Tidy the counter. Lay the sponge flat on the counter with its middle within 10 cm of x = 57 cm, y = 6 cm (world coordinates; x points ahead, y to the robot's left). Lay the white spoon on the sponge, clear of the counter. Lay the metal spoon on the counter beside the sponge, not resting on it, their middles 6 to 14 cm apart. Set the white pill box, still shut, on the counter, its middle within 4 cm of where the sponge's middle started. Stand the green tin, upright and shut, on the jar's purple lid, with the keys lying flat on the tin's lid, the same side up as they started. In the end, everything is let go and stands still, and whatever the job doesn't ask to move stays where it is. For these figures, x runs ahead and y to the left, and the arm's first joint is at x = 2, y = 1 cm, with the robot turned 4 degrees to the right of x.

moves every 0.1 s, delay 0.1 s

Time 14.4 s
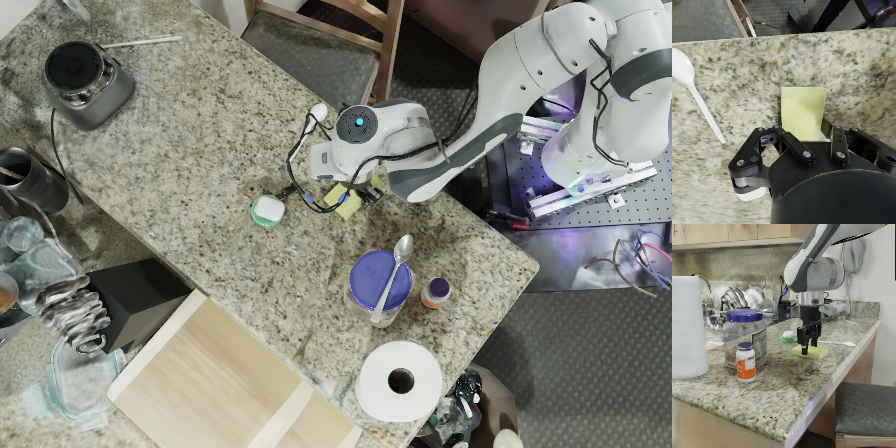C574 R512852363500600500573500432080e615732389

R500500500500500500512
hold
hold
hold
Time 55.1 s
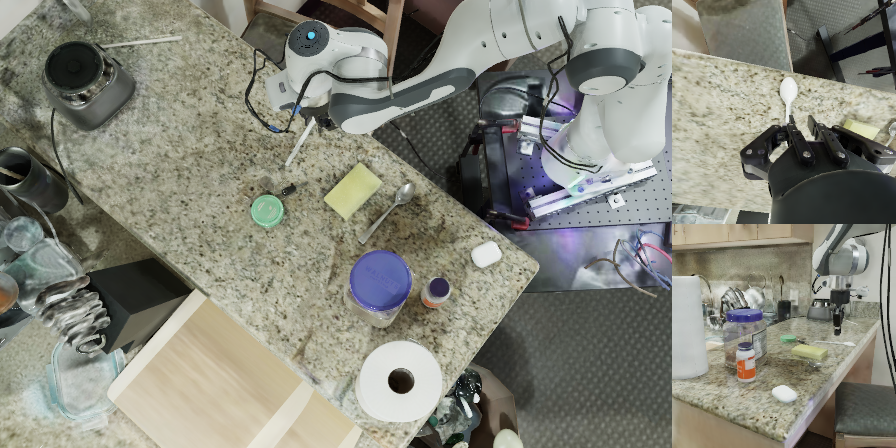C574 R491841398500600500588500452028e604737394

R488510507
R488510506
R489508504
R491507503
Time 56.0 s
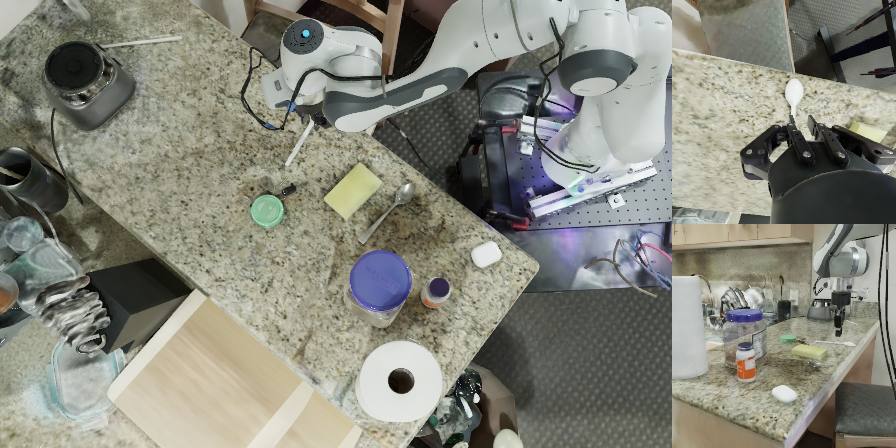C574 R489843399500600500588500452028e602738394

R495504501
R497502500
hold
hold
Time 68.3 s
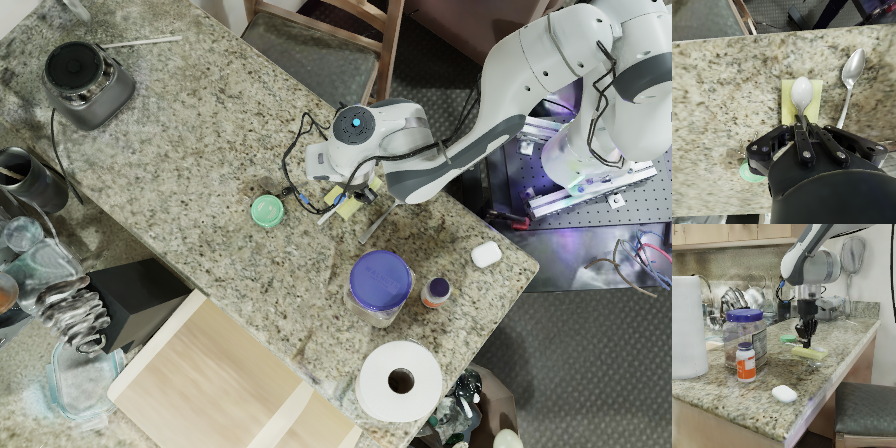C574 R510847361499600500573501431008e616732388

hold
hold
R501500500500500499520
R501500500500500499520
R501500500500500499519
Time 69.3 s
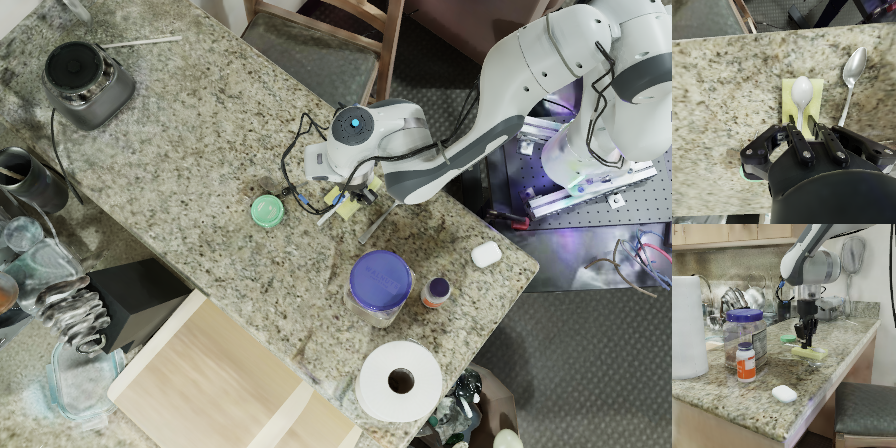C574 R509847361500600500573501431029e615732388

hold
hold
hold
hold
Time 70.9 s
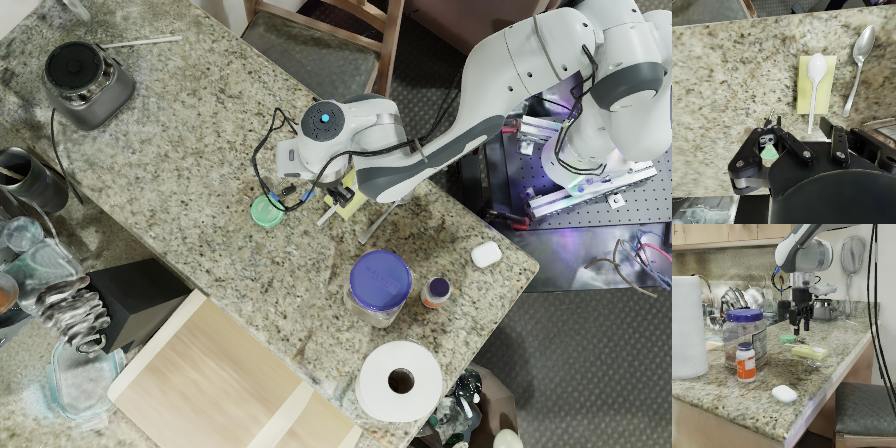C574 R492839358499600501572501430083e605738385

R458509487499505499509
R458507487499505499500
R456506486498506499500
R463505488498505499500
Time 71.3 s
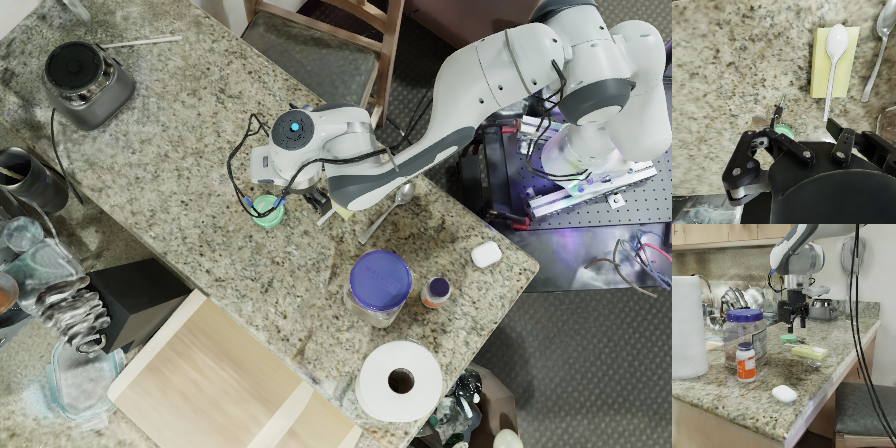C574 R481840356500600502570501429088e595745382

R466507488498505499500
R470507489498504500500
R473507489498504500500
R477506489498504500500
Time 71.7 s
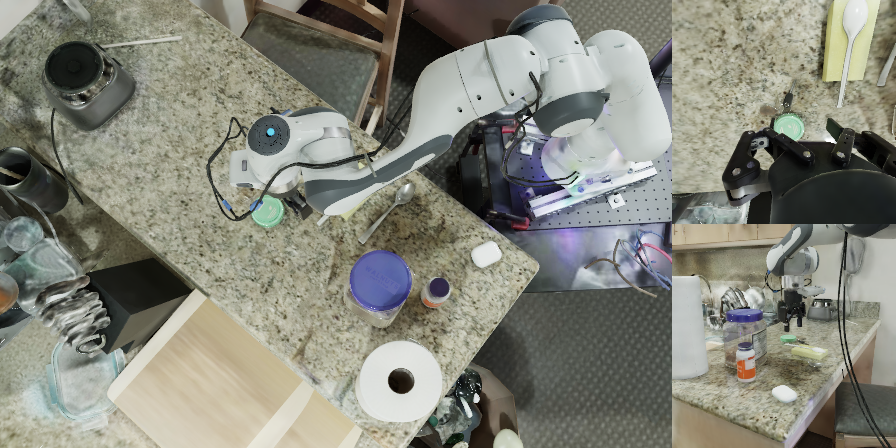C574 R474841355500600502570502428088e589751381

R481505490498504499500
R485504491498504499500
R487505491498503500500
R488506491497503500500
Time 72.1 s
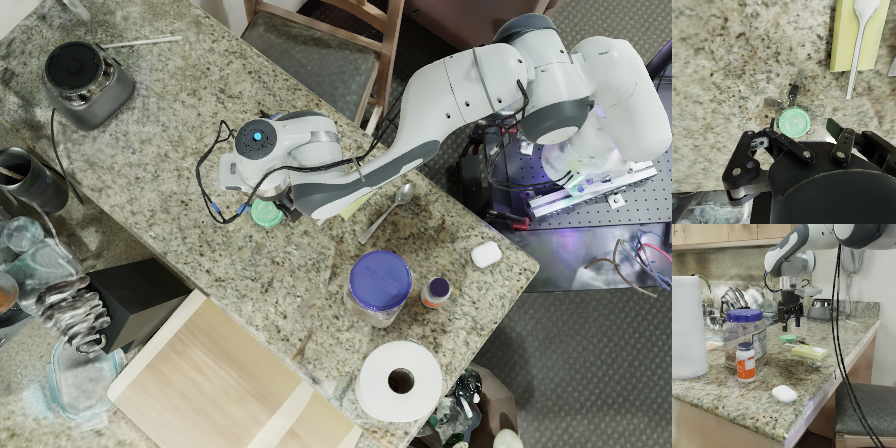C574 R470842354500600502569502428088e585755380

R489507491497503500500
R489508492497503500500
R491507492498503499500
R494505493498503499500
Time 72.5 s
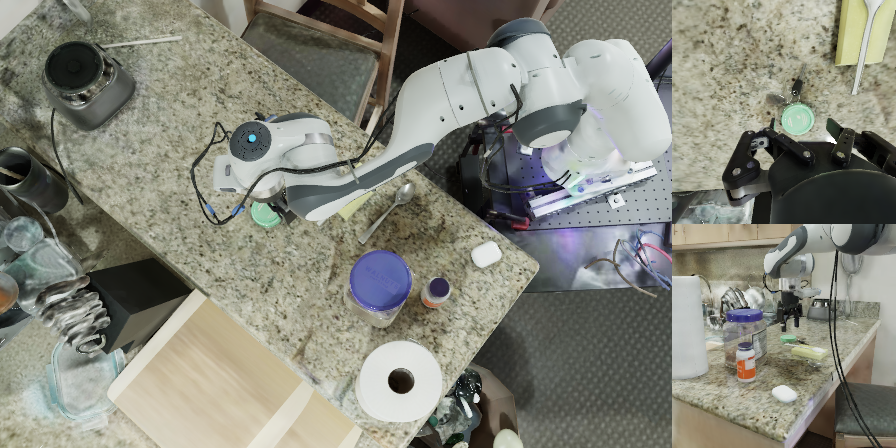C574 R468844354500600502569502428088e583757380

R496504493498503500500
R497503493498503500500
R498502493498503500500
R498502493497503500500
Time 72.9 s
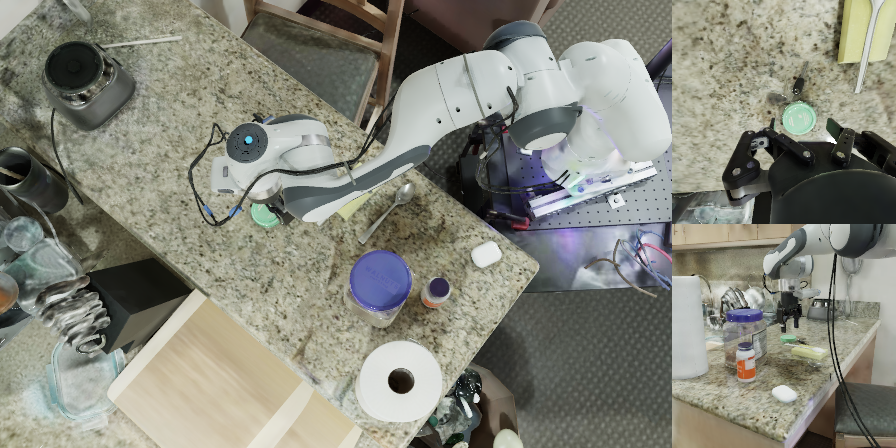C574 R467844353500600502569501427088e582759379

R499502494498502500500
R499502495
R499501497
hold
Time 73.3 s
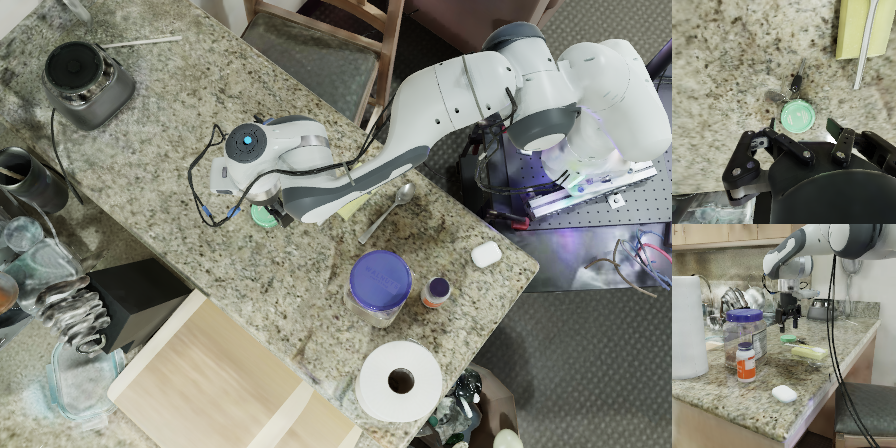C574 R467845352500600501567500426088e582759379

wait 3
R499506500
R497512499
R497512499
R496514499
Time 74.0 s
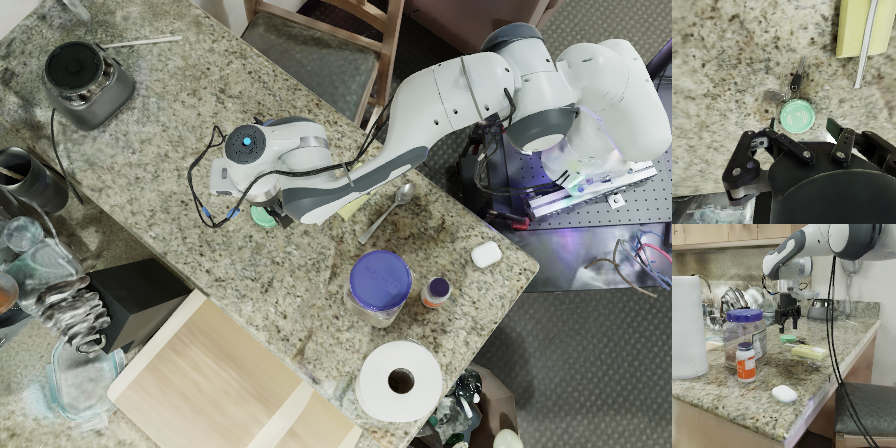C574 R467846352501600500567500426088e581760379

R495513499
R495512499
R494510499
R495510499
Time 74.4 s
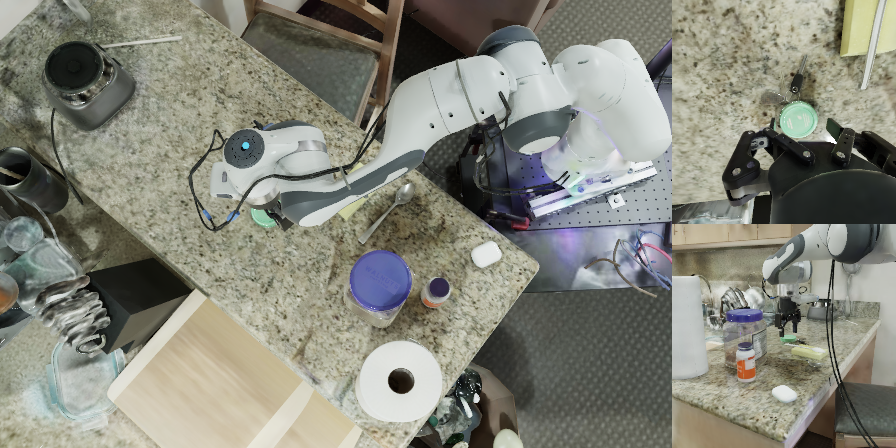C574 R467850352502600501567499426088e580762379

R495510499
R496510499
R496508499
R497506499
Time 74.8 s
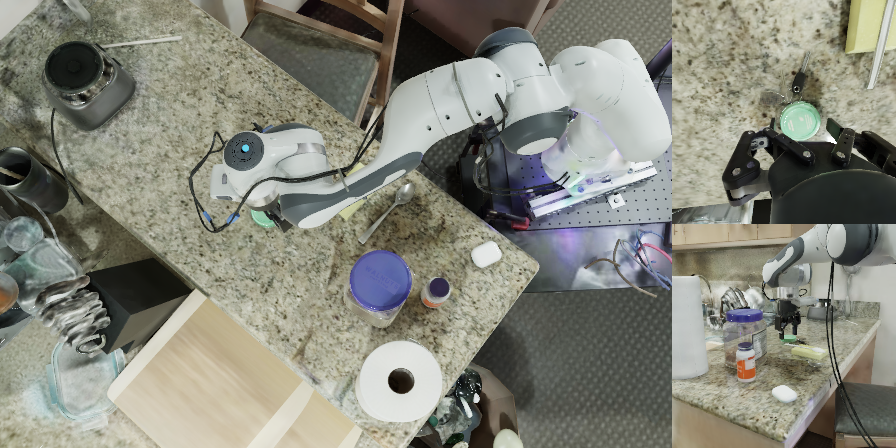C574 R466853352502600501567499426088e580763379

R497503499
R498502499
R498501499
R498501499
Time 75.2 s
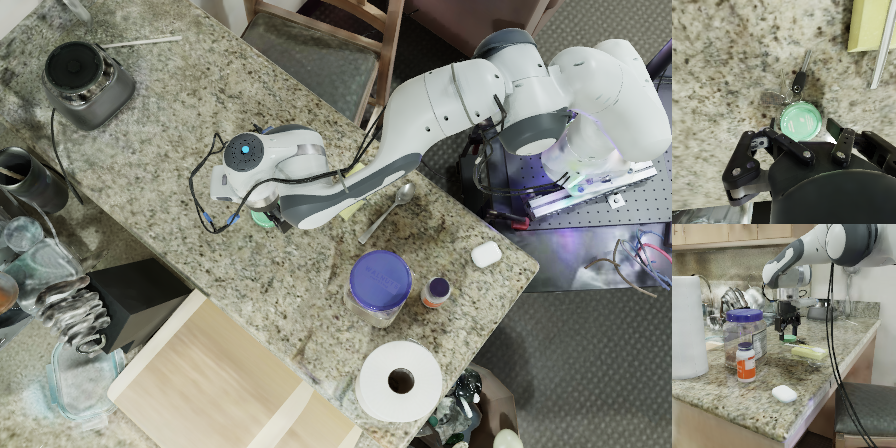C574 R466853352501600501567499426088e580763379

hold
hold
R502502501
R502501501
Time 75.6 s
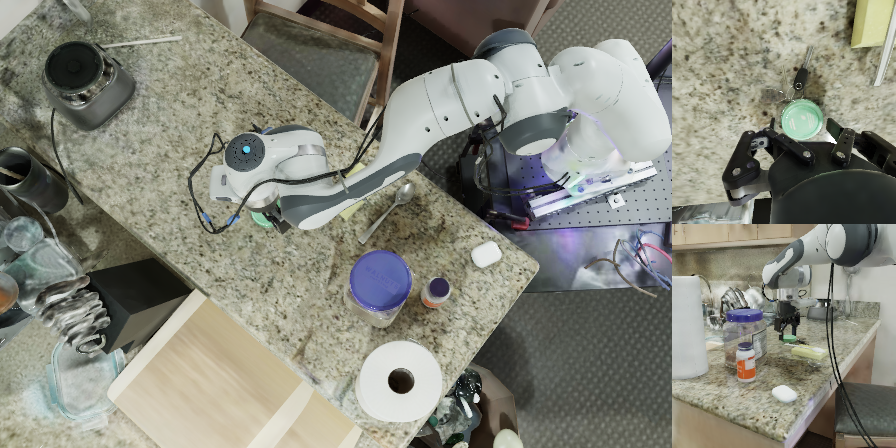C574 R465853351500600500567500426088e580763379

R502500501
R502498501
R502498500
R502497500
R502497500
R502498500
R502498500
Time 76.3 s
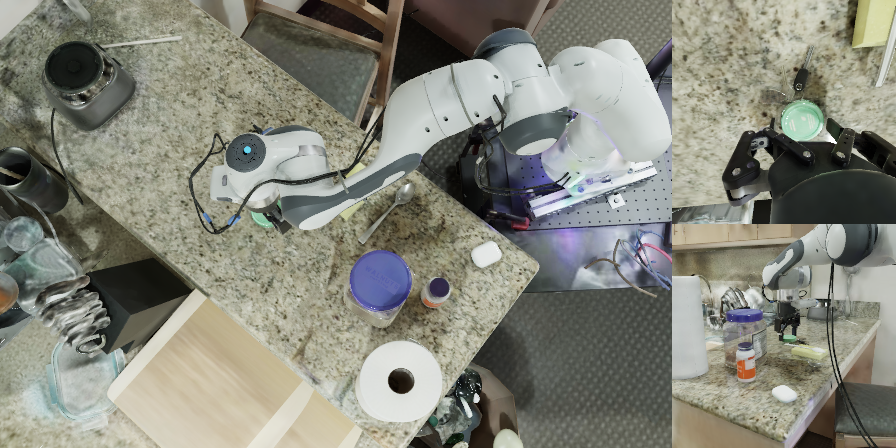C574 R465854351500600500567500426088e580763379

hold
hold
hold
hold
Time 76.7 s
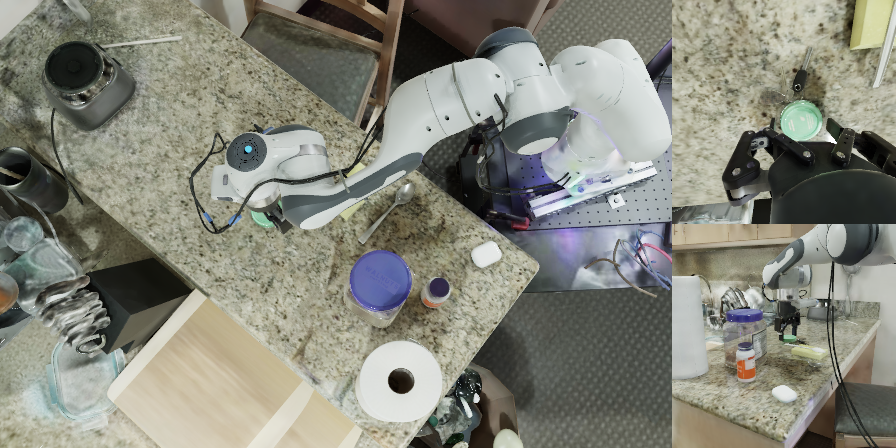C574 R466853351500600500567500426088e580762379

hold
hold
R499500500500500500460
R499500500500500500460
R499500500500500500460
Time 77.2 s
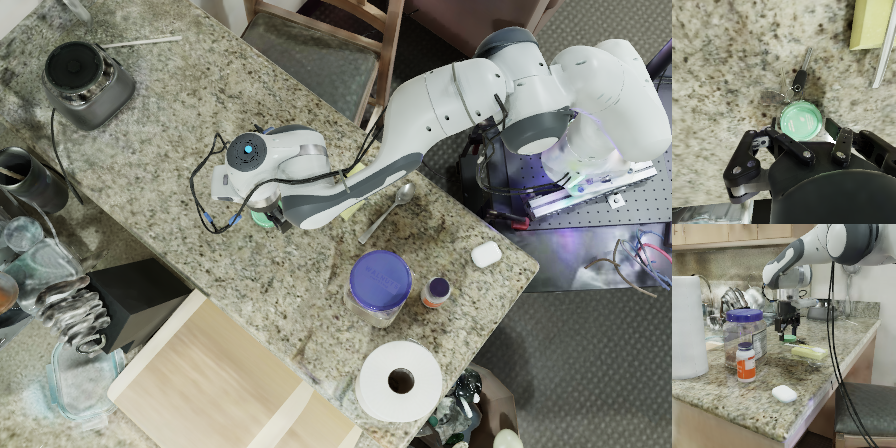C574 R466853351500600500567500426074e580762379

R499500500500500500460
R499501500500500500460
R499501500500500500460
R499501500500500500460
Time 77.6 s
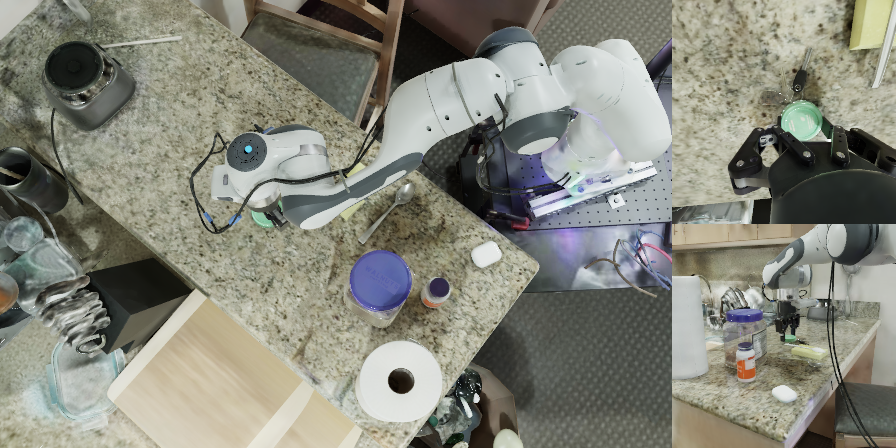C574 R466853351500600500567500426068e580762379

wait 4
R501488499
R503476498
R512456490
R522439483
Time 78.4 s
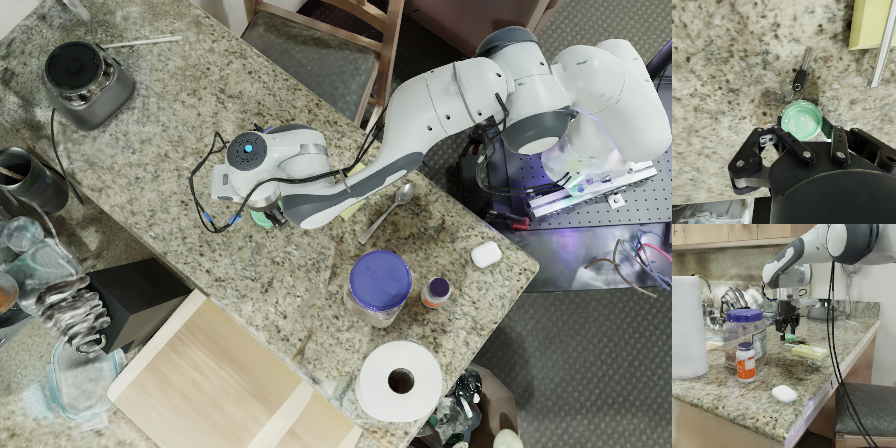C574 R466848350499600500568500426068e583759379

R535430476
R544427472
R550431471
R553435473502502498490
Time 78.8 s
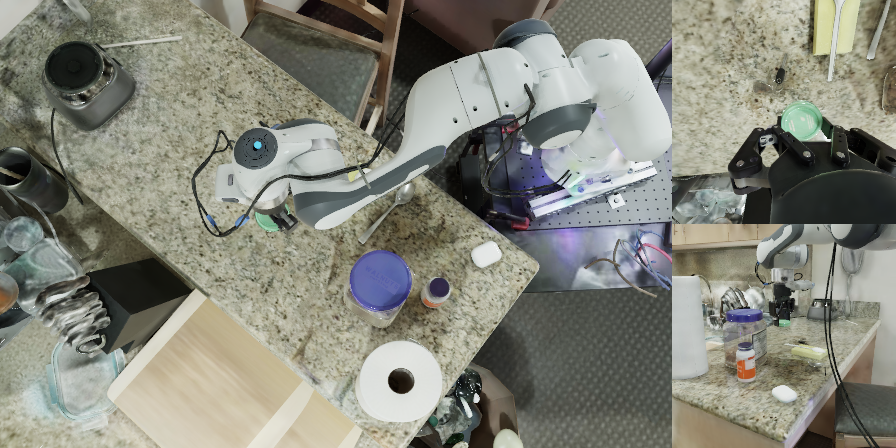C574 R473830341498600498568500427068e589752378

R555441474502502498490
R556444475503502498490
R553456478503502498490
R549465481504502499490
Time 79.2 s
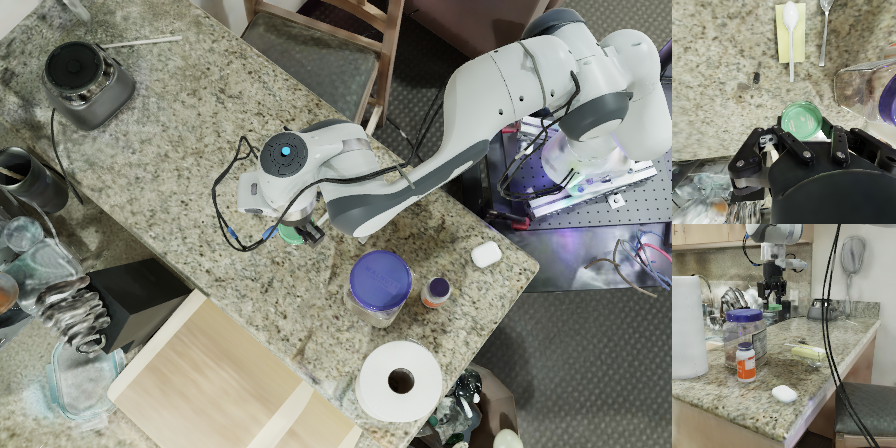C574 R487812330499600497568498427068e598744377

R545473484504502499490
R534483492504502499490
R534488492504502499490
R536490490504502499490
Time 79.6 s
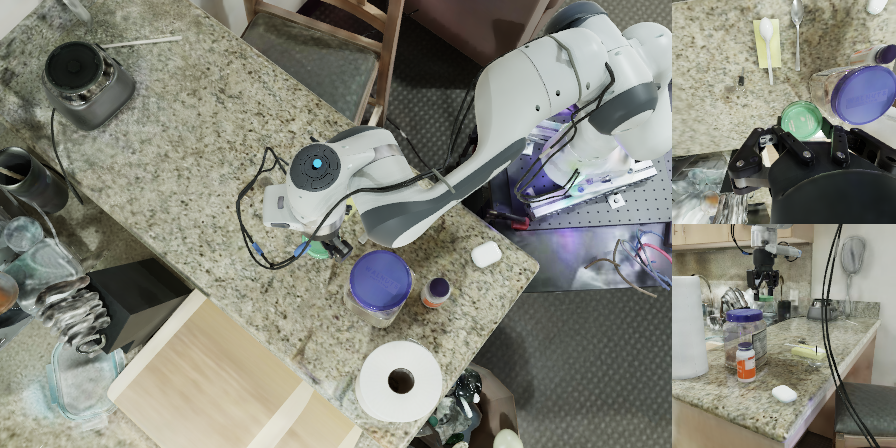C574 R497805323500600496568497427068e606739377

R540491485504502500490
R535491489504501500490
R536494488505501501490
R537497487504502501490
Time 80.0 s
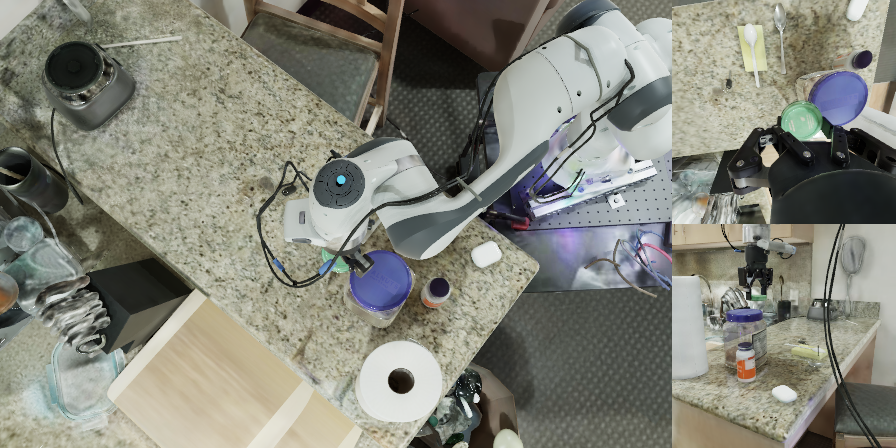C574 R507803316501600496568497427068e611736377

R537500486504502501490
R530500489504502502490
R524503492503502502490
R519505494503502503490
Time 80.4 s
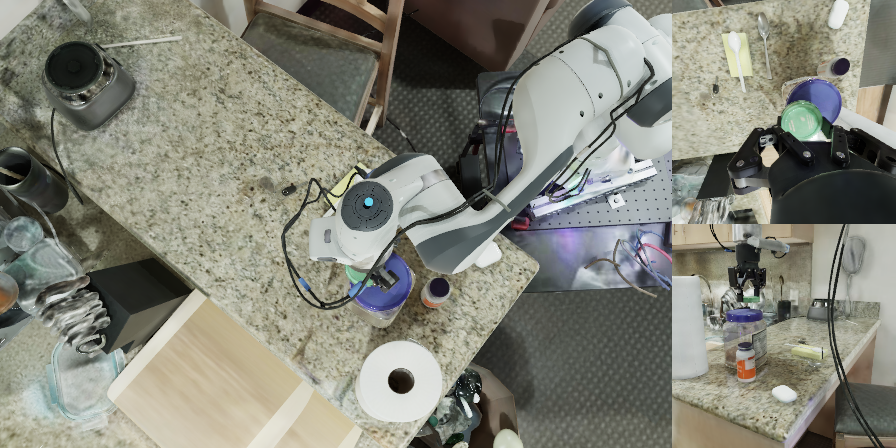C574 R518804309503600498568496427068e616734377

R515507496503502503490
R513506497503502503490
R510505498503502503490
R506502501502502504490
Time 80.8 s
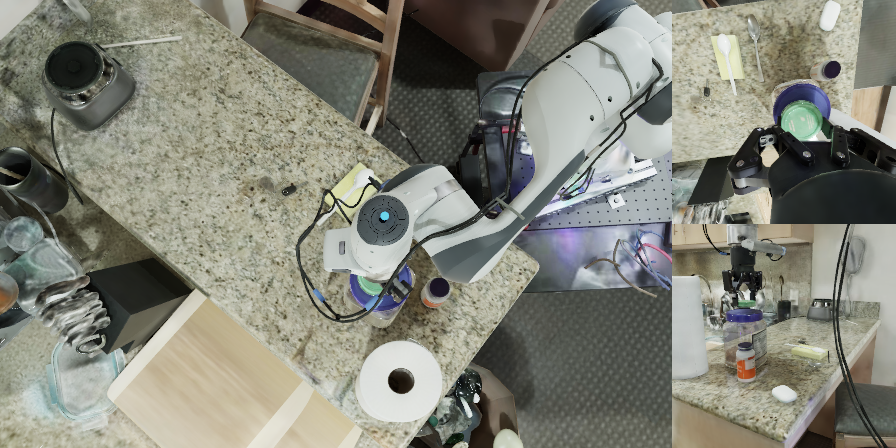C574 R522807306503600498568496427068e617733378

R503502503502502504490
R501503504502502504490
R501505504502501503490
R501506504503501503490
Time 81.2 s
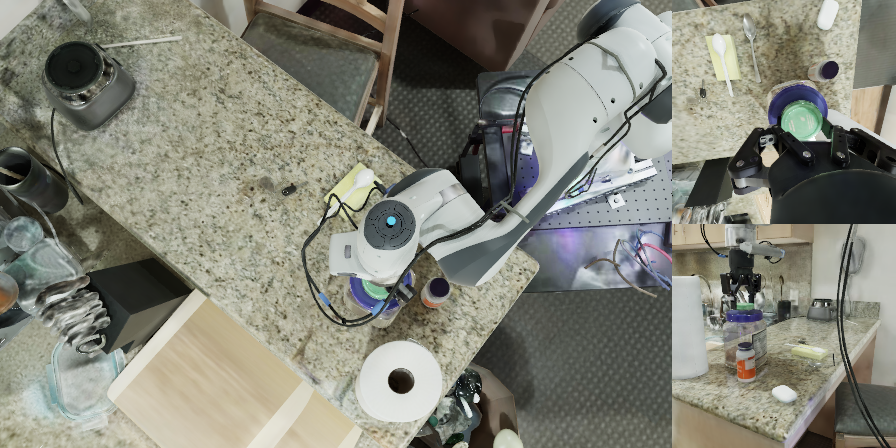C574 R524809306503600498568496427068e618733378

R500506503503501503490
R499503503502501503490
R499501504502502503490
R499501504502502503490
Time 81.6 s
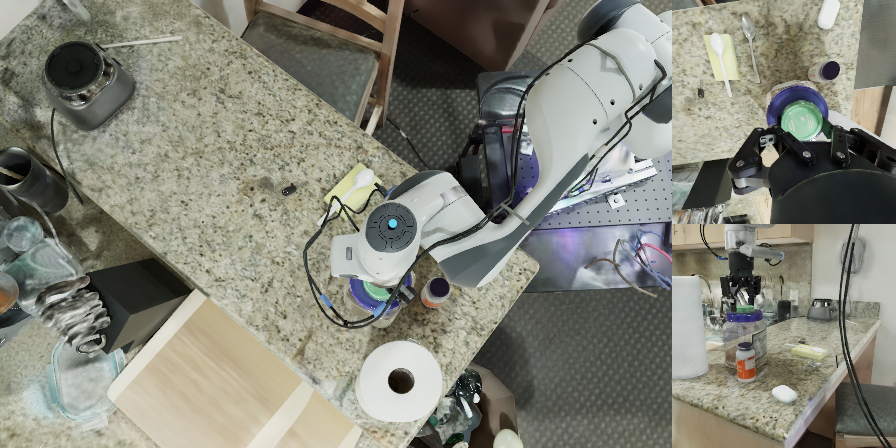C574 R524810305503600498568497427068e619733378

R499501504502502503490
R499501504502501503490
R499501504503501503490
R499501504502501502490
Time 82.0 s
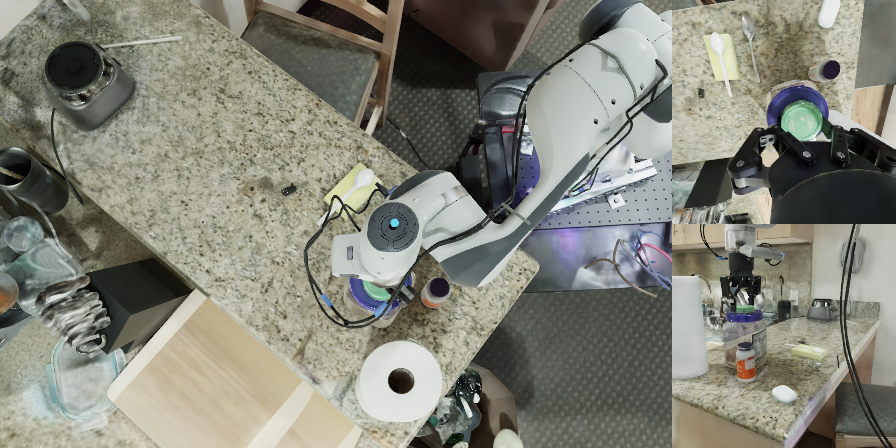C574 R524810306501600499568499426068e619732378

R500501503
R500500503
R500500502
hold
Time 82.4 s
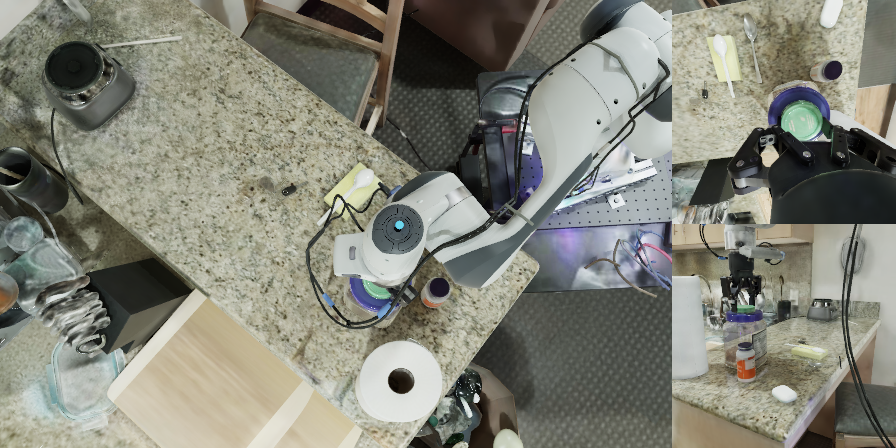C574 R524810306500600500567500426068e620732378

hold
hold
R499500501500500500519
R499500500500500500519
R499500501500500500519
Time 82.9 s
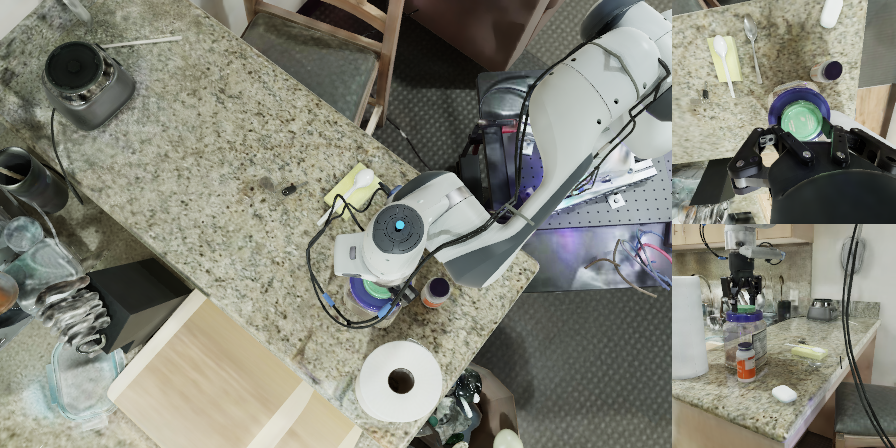C574 R524810306500600500567500426076e620732378

R499499500500500500512
R498498499
R498498499
R498498499
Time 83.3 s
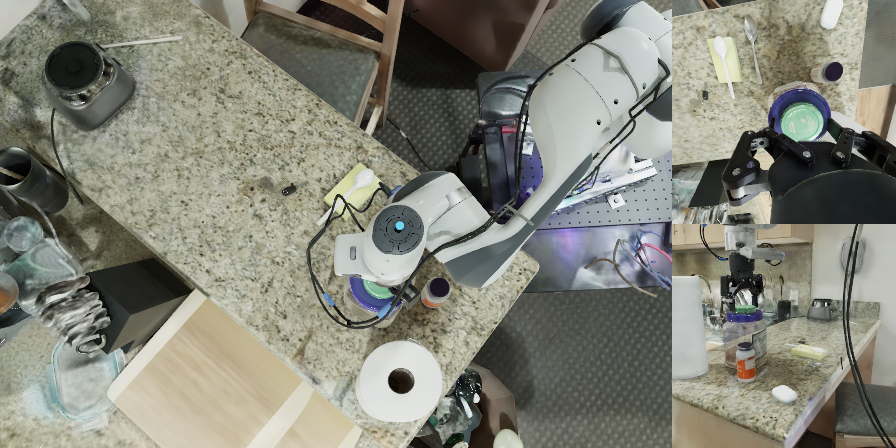C574 R524810307500600500567500426088e620732378

R498498499
R498498499
R499498499
R499498499
R499498499
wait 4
